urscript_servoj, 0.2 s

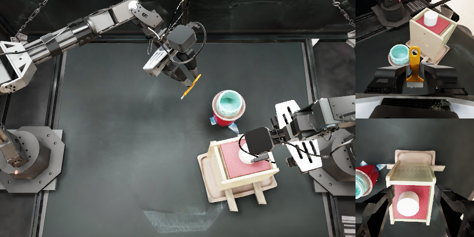R joints 8 -24 22 -2 90 -8, -15 -233 233, -1 4 -100, -96 -27 -1, 59. L joints 35 14 -8 -50 73 83, 158 -18 241, -47 -63 -62, -81 58 2, 19. Camera -202 0 959, 33 2 -94, 1 -100 -2
servoj([0.1311, -0.4230, 0.3923, -0.0366, 1.5729, -0.1378]) # right
rq_move(30) # right
servoj([0.6059, 0.2522, -0.1337, -0.8659, 1.2731, 1.4555]) # left
rq_move(184) # left

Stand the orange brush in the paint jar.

rq_move(26) # right
servoj([0.5904, 0.3012, -0.2318, -1.0237, 1.1826, 1.4482]) # left
rq_move(255) # left
